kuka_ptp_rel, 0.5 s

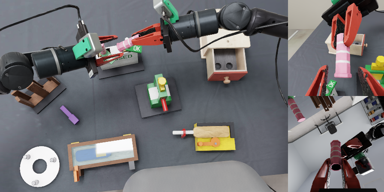R joints 38 152 -85 58 -26 -34, 485 45 340, 1 98 -21, -87 11 48, 20. L joints -39 128 -65 -28 20 43, 474 105 332, 27 -90 -33, -96 -22 -18, 38. Camera 211 64 921, 22 -3 -98, -12 -99 0

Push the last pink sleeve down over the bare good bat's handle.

R: GRIP(0.0)
L: PTP_REL {A1 0.68, A2 1.43, A3 -0.52, A4 2.43, A5 -0.73, A6 -1.93}
L: GRIP(37.7)
